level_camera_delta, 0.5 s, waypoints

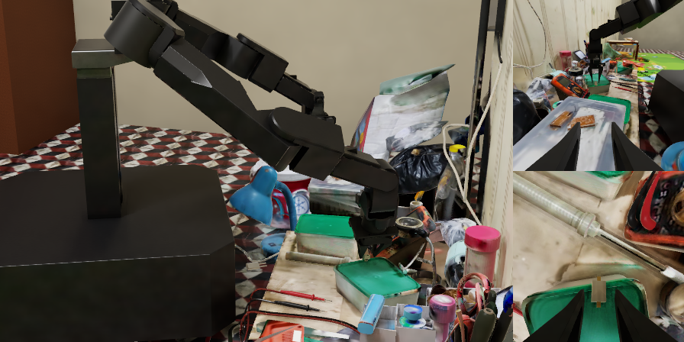R 261 791 1621, -7 94 34, 98 -1 21, 30. L 192 646 2068, 13 3 -99, -99 0 -13, 31. Base. Camera 873, 0 34 94, 100 0 0

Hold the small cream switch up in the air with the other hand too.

R500501499500500500476 L500499501499500500501 B500500500
